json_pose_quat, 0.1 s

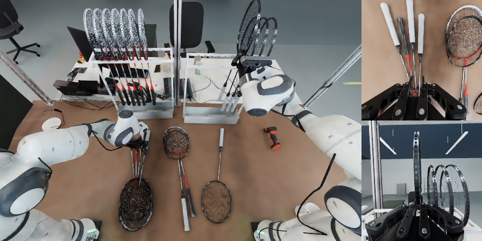R 735 -306 682, 99 -2 12, -2 -100 0, 10. L 448 251 153, -8 -3 -100, 4 -100 3, 27. Camera 6 8 1116, 58 -2 -81, 1 -100 3
{"right": {"position": [0.735, -0.306, 0.682], "rotation": [0.008, 0.664, -0.007, 0.747], "gripper": 0.010}, "left": {"position": [0.448, 0.251, 0.153], "rotation": [0.016, 0.999, 0.020, -0.041], "gripper": 0.027}}

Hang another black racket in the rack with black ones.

{"right": {"position": [0.758, -0.307, 0.642], "rotation": [0.004, 0.689, -0.005, 0.725], "gripper": 0.000}, "left": {"position": [0.449, 0.247, 0.096], "rotation": [0.002, 1.000, -0.006, -0.028]}}
